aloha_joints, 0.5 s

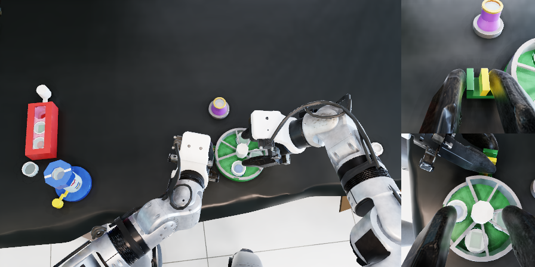R joints -58 -42 64 43 29 -7 68, 310 -75 69, -6 69 -72, 100 7 -2, 40. L joints -20 8 -43 6 -40 23 46, 322 15 30, 82 -8 -56, -10 -100 1, 19. Camera 91 -8 723, 35 3 -94, 9 -100 0
[-0.343, 0.141, -0.750, 0.102, -0.693, 0.404, 0.803, 0.27, -1.020, -0.736, 1.117, 0.743, 0.509, -0.120, 1.180, 0.57]

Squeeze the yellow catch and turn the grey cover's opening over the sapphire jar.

[-0.316, 0.106, -0.756, 0.091, -0.677, 0.392, 0.881, 0.00, -1.020, -0.736, 1.113, 0.743, 0.513, -0.120, 1.180, 0.58]
